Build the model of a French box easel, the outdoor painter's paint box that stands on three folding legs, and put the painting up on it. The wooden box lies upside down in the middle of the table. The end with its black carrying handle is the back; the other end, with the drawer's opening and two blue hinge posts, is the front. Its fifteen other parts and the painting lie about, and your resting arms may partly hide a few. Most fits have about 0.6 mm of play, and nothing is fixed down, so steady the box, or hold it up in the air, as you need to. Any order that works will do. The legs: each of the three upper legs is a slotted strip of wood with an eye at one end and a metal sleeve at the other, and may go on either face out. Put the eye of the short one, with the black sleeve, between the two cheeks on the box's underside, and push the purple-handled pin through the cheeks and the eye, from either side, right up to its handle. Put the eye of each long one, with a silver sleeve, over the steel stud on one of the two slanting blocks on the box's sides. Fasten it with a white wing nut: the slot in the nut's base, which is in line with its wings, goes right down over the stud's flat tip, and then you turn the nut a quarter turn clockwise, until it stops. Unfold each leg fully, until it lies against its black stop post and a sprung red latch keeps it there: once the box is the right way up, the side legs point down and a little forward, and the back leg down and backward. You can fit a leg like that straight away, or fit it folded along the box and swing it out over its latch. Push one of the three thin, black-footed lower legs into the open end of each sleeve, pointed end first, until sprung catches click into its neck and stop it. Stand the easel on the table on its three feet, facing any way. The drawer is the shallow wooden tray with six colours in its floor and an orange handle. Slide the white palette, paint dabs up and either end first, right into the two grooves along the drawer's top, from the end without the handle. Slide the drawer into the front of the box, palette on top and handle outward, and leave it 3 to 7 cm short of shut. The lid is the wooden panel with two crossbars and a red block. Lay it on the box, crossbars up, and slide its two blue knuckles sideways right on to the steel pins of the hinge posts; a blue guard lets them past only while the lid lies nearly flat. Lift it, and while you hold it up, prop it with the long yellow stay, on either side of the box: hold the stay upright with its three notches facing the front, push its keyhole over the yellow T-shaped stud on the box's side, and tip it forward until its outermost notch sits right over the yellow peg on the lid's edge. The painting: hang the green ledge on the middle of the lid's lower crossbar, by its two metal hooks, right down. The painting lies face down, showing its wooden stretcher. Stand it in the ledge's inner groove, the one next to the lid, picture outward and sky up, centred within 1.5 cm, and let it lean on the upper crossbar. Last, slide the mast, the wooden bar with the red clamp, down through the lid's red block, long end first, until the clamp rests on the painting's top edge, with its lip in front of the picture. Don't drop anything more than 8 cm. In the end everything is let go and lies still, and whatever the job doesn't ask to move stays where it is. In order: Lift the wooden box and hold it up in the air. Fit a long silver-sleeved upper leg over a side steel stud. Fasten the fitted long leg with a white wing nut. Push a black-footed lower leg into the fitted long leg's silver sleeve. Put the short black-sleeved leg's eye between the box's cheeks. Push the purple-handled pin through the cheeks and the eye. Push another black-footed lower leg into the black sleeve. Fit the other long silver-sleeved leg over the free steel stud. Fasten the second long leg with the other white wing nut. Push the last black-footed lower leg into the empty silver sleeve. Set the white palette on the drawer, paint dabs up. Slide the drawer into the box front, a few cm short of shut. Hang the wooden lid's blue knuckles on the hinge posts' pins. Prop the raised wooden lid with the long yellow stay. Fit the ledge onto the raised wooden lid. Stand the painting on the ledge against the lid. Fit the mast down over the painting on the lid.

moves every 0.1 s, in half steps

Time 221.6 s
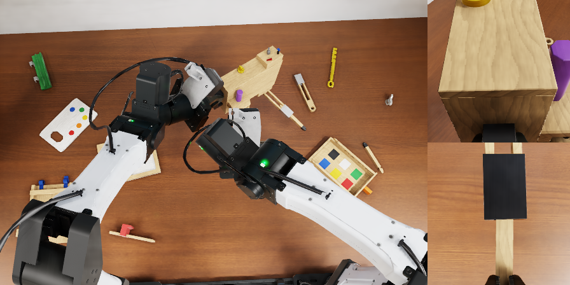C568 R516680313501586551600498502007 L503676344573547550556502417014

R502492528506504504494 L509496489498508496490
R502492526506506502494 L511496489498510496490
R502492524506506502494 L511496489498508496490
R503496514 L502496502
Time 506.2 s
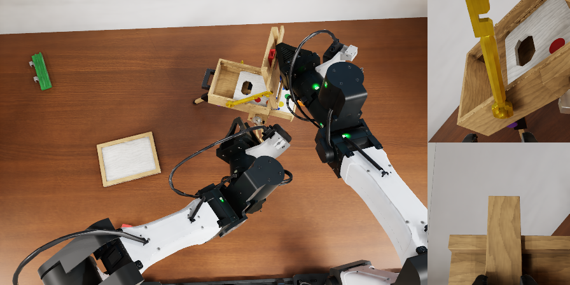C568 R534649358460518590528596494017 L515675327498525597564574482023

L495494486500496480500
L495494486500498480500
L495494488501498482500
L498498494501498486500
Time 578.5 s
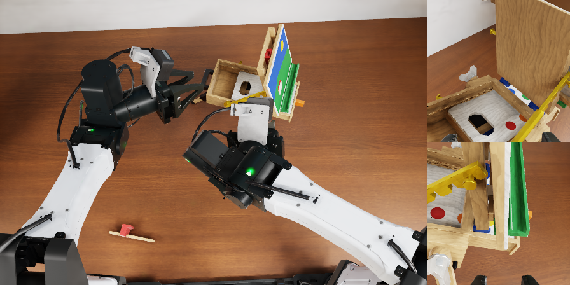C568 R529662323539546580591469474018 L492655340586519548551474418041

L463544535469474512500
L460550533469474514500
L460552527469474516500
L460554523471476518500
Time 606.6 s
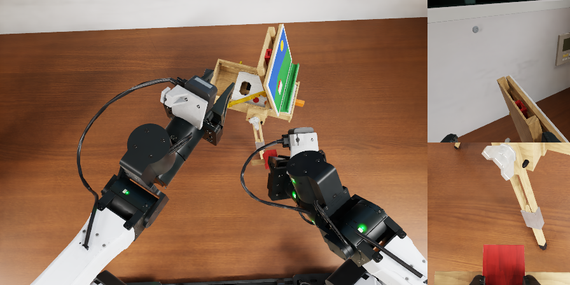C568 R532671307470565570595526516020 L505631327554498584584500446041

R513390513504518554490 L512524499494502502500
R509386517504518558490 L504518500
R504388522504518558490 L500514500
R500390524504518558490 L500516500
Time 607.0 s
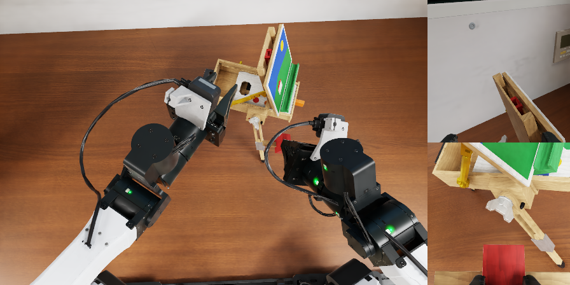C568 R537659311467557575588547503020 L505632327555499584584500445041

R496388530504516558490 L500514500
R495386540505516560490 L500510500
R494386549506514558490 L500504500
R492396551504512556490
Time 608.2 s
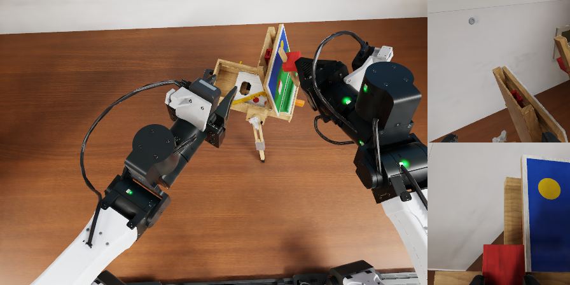C568 R539633339460534585545588486020 L505634327555500584584500445041

R488442533506498524490
R486444531507496519490
R485444535509496517490
R488450531509498515490
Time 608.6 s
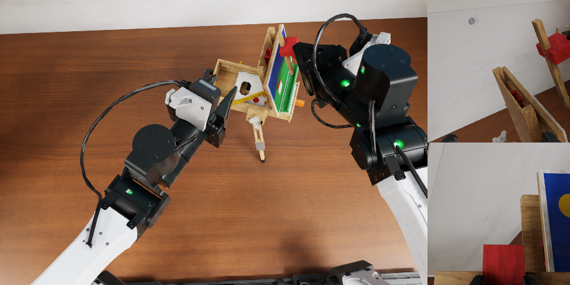C568 R538631345459532585538591485020 L505634327555500584584500445041

R490450523509498513490
R491450519509498513490
R493448517511498511490
R493450517511496511490
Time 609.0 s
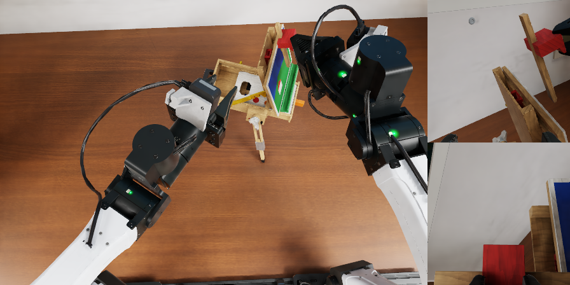C568 R537630348459531586535592484020 L505634327555500584584500445041

R493450517511496511490
R493452517511496509490
R493452509511496509490
R494452504511496507490
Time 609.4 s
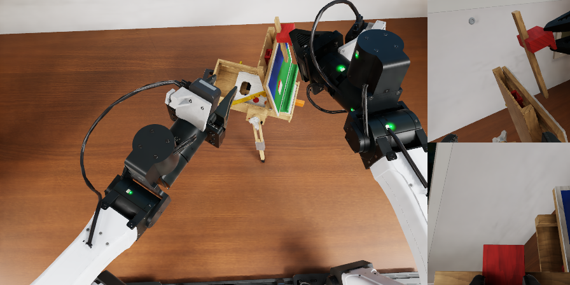C568 R537630351458530586534593484020 L505634327555500584584500445041

R494452500511496507490
R494454500511496507490
R494456500510496505490
R494456498510496505490
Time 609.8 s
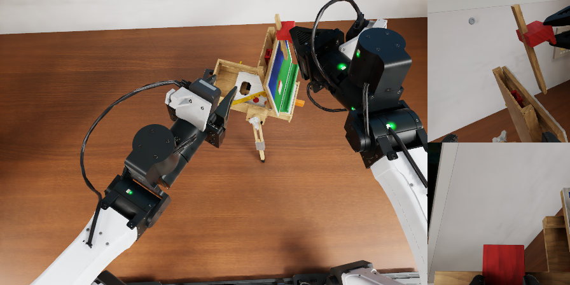C568 R537628351458528586532594486020 L505634327555500584584500445041

R496464498508496505490
R498478498504496504490
R500490498
R500494498
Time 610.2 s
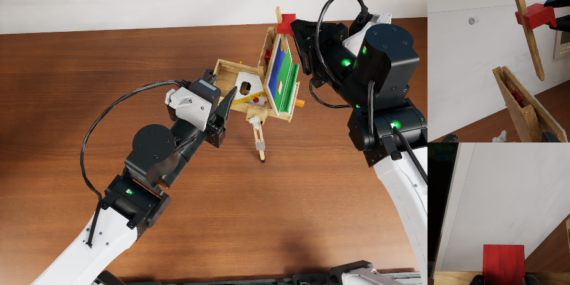C568 R536624351456524586531595489020 L505634327555500584584500445041

hold
hold
hold
R490500503
R480500506
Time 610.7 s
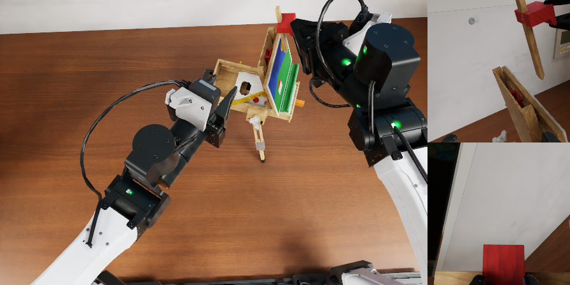C568 R536623351455524586530595490020 L505634327555500584584500445041

R475502508500502500490
R469506508
R471504510
R477500512500506502490
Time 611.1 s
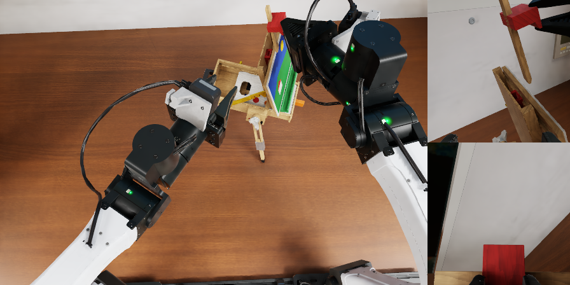C568 R531624352454524586530595489020 L505634327555500584584500445041

R483498509502506502490
R486502507502506500490
R488506507
R488510507
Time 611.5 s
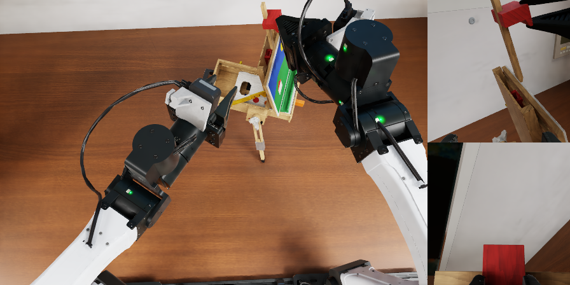C568 R530623353455523586529595490020 L505634327555500584584500445041

R488514505
R488516505
R488518505
R490522505
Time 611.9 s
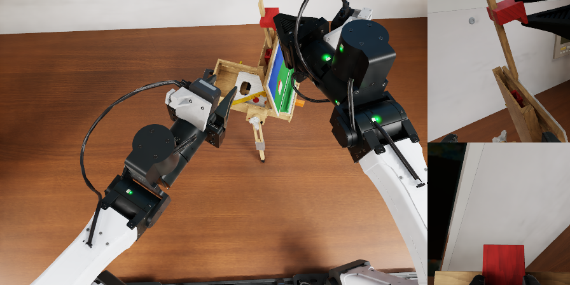C568 R528623353455522587529595491020 L505634327555500584584500445041

R492524505
R494522502
R494522502
R494522502
R494522502
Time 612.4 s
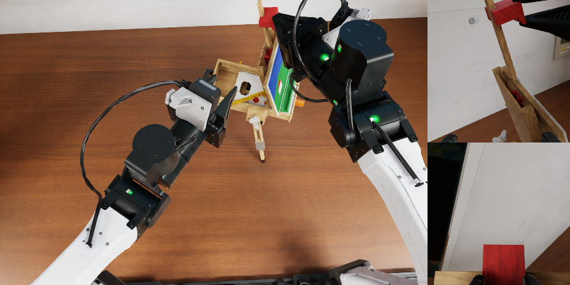C568 R528623353456522587529595491020 L505634327555500584584500445041

R496522502
R498522502
R500516502
R500510500
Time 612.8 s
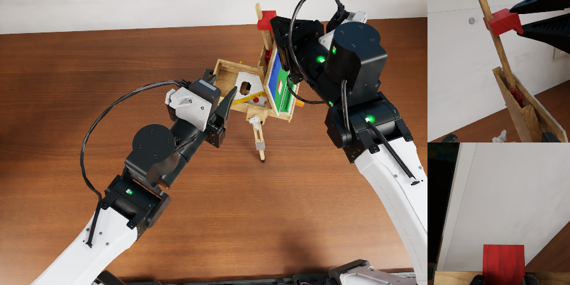C568 R528625354457523587530595489020 L505634327555500584584500445041

hold
hold
hold
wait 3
R500502498
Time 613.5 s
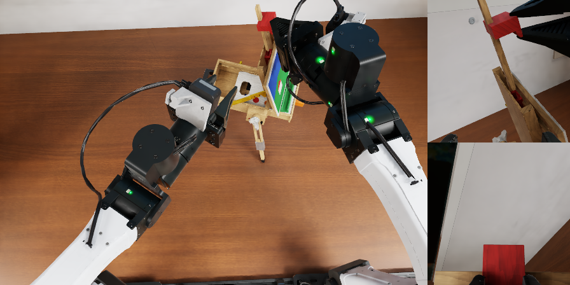C568 R528626354457524587530595489020 L505634327555500584584500445041

R500504498498500500490
R500508498
R500508498
R502512498496500500490
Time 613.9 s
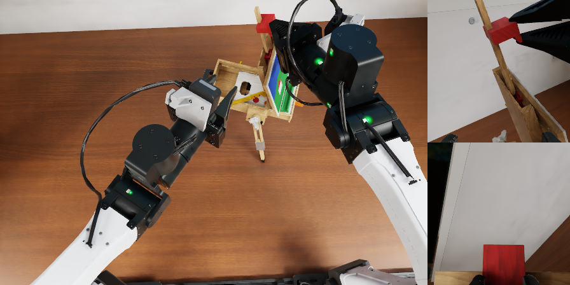C568 R528628354457525587530595488020 L505634327555500584584500445041

R502508498
R504506498
R506510498
R508508497502500500490
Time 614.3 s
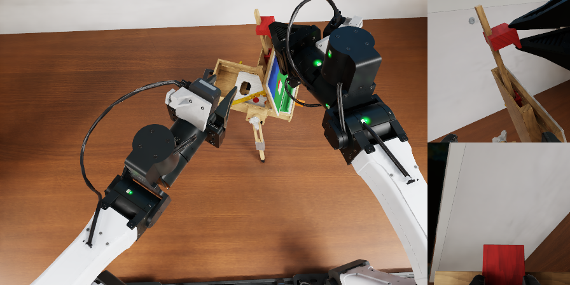C568 R528629354457525587530595488020 L505634327555500584584500445041

R508510495
R508514495
R510516495
R510520497500498498490
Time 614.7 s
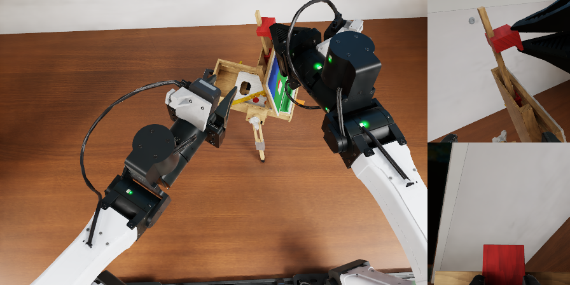C568 R528630353457523588529595490020 L505634327555500584584500445041

R508520497
R506520496
R504518498496496496490
R504518498496496496490
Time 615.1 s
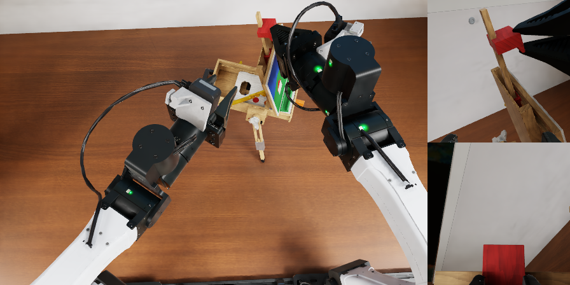C568 R528630353457522588529595491020 L505634327555500584584500445041

R504516498496496496490
R504516498496496496490
R502510498
hold
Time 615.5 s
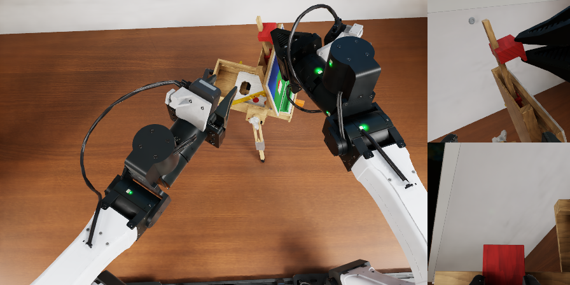C568 R529632353457524587531595489020 L505634327555500584584500445041

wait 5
R500496500
R500496500
R500496500
R500496500
R500500500
R502502502
R504508502
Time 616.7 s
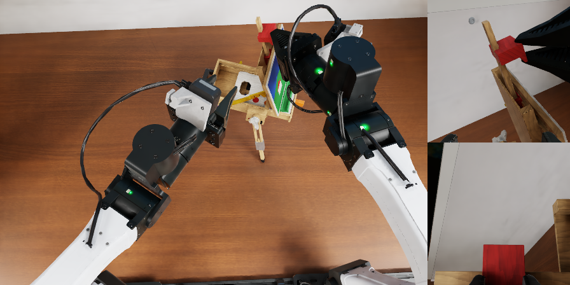C568 R529633353456524586531594489020 L505634327555500584584500445041

R504514500
R506520500
R508524497
R508524497
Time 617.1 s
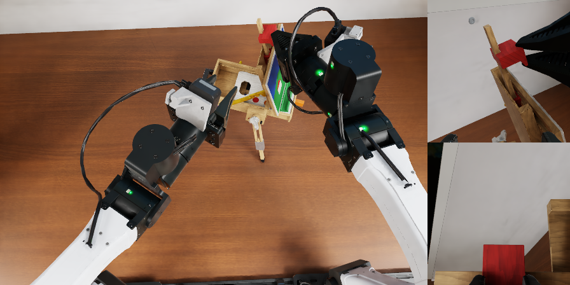C568 R529634353456524587531595490020 L505634327555500584584500445041

R508526497
R508524495
R510528495
R508526495
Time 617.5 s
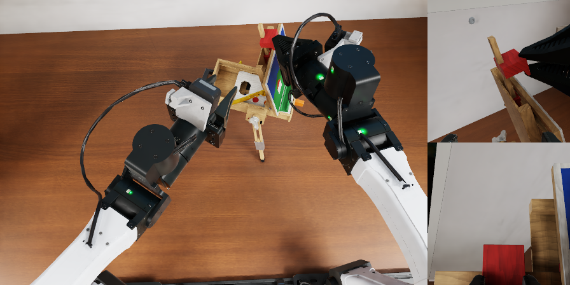C568 R530637353456524587530595489020 L505634327555500584584500445041

R508524495
R506518496
R506514496
R504508496
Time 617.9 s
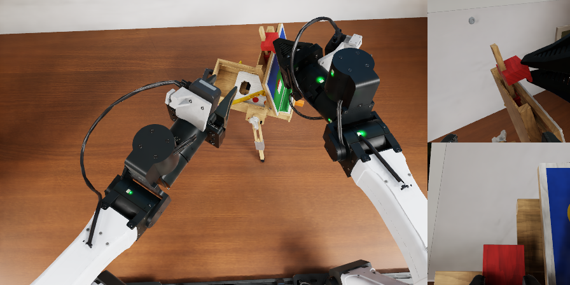C568 R531639353456524586530595489020 L505634327555500584584500445041

R502506496
R502506496
R502506496
R502504498
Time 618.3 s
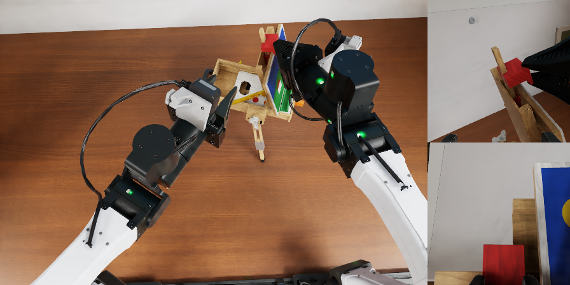C568 R531640352456524586531595489020 L505634327555500584584500445041

hold
hold
hold
R502502500
R504506500
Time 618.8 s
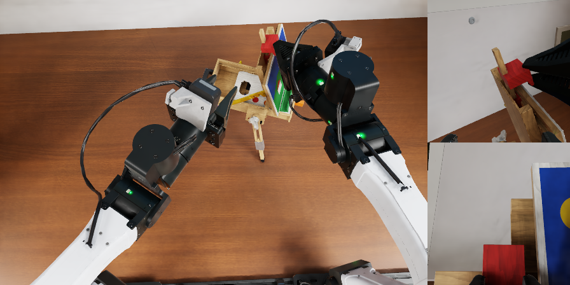C568 R531640352456524587531595489020 L505634327555500584584500445041

R504510500
R506512500
R506510500
R506508500
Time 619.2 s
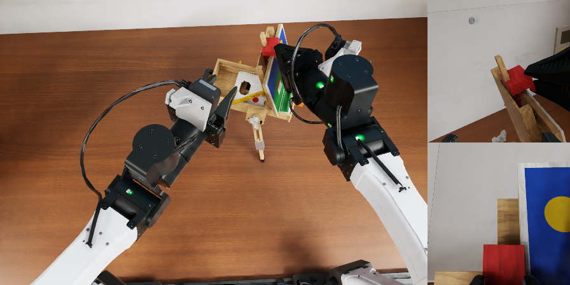C568 R532642352456524587531595489020 L505634327555500584584500445041

R504506500
R504506500
R506506500
R506508498
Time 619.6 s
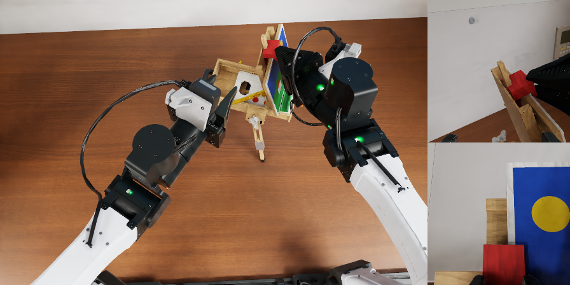C568 R532644352456524587530595489020 L505634327555500584584500445041

R504504500
R504502500
R502504500
R502502500
R502502500
R504502502
R502502502
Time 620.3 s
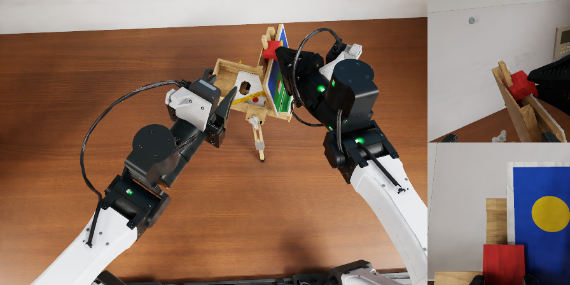C568 R533644352456524587530595490020 L505634327555500584584500445041

R502502502
hold
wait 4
R502502500500502500516
R502502500500502500516
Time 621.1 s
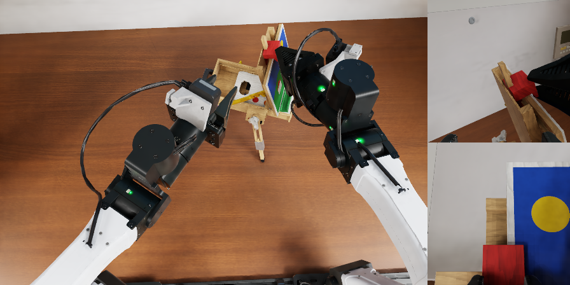C568 R533644352456524587531595490027 L505634327555500584584500445041

R502502500500502500513
hold
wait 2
R509494483
R518488467
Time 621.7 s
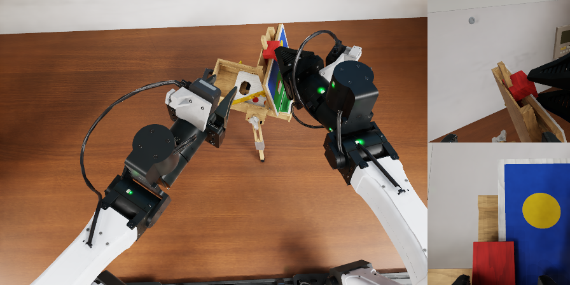C568 R533645350456525586531594489034 L505634327555500584584500445041

R524480452
R526474448
R528472444
R529470438
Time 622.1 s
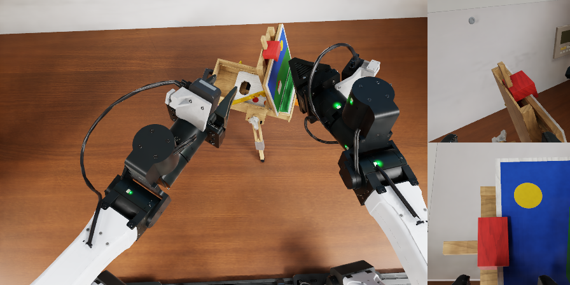C568 R539642342459525588530594487034 L505634327555500584584500445041

R515476457
R511474459504494500500
R511484461500494500500
R513482459
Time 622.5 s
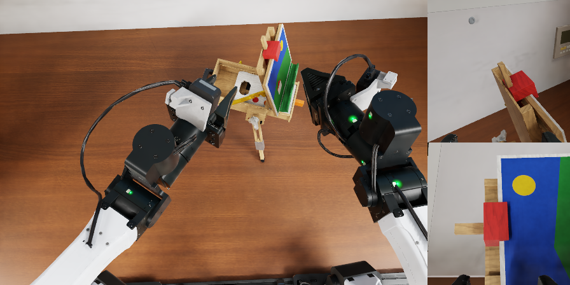C568 R543639334459525588530594487034 L505634327555500584584500445041

R504480470504494500500
R502486474502494500500
R502492478500494500500
R504490478
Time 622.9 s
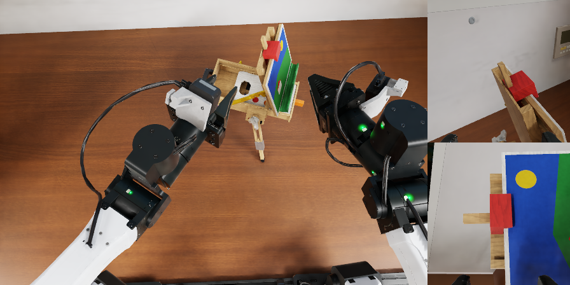C568 R545637330459525588530594488034 L505634327555500584584500445041

R502486480502494500500
R501490482
R501490484
R501486482
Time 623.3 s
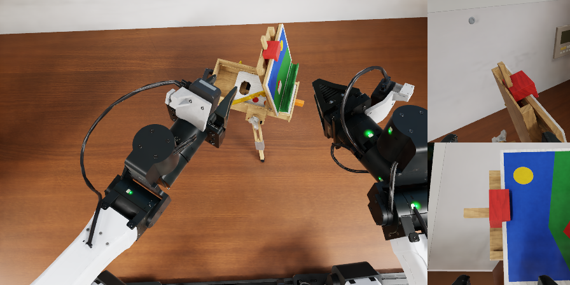C568 R547636328458525587531594487034 L505634327555500584584500445041

R501484484504496500500
R497486488504496500500
R496490494
R494492496
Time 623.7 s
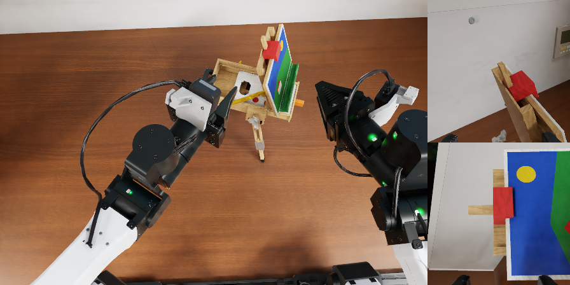C568 R547635326458524587531594488034 L505634327555500584584500445041

R494494498
R494492498
R494494498
R496492498
R496494498
R498492498
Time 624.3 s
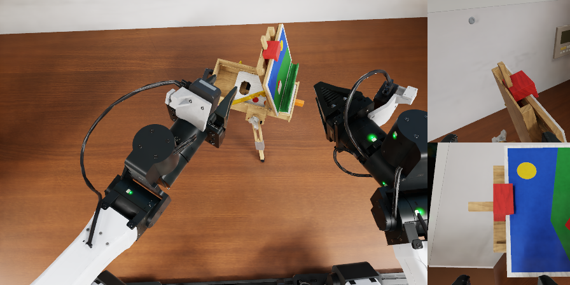C568 R547635326457525587531594489034 L505634327555500584584500445041

R498492500
R500492500
R500492500
R500492500
R500492500
R500494500
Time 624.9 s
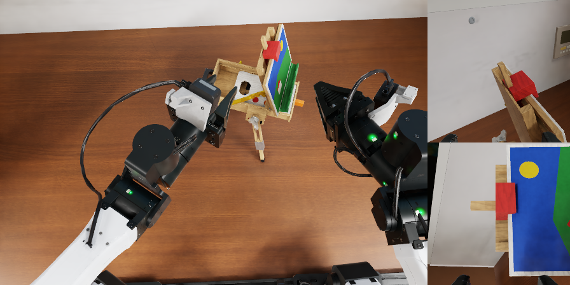C568 R546635326457524587531594489034 L505634327555500584584500445041

hold
hold
hold
hold
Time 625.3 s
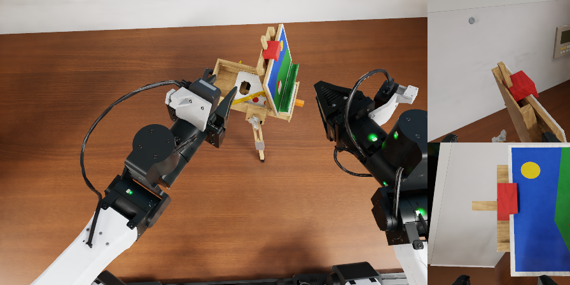C568 R546635326457524587531595489034 L505634327555500584584500445041

hold
hold
hold
hold
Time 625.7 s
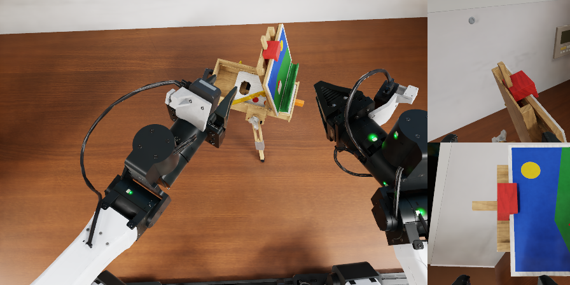C568 R546635326457524587531595489034 L505634327555500584584500445041

done
